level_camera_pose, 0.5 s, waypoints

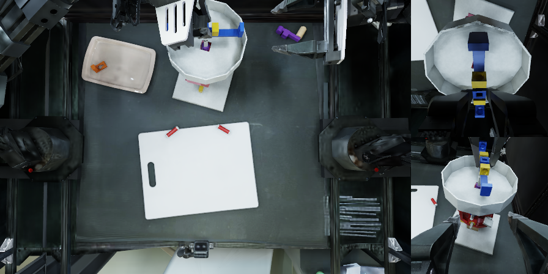R 143 403 219, -94 34 0, -4 -10 99, 61. L 6 407 223, 39 92 0, -2 1 100, 18. Camera 701, 1 100 3, 100 -1 0
R536601305406534500496490599061 L501602306539592500498501600018

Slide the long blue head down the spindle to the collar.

R536601305406534500496490599062 L502597304543590501498500600000
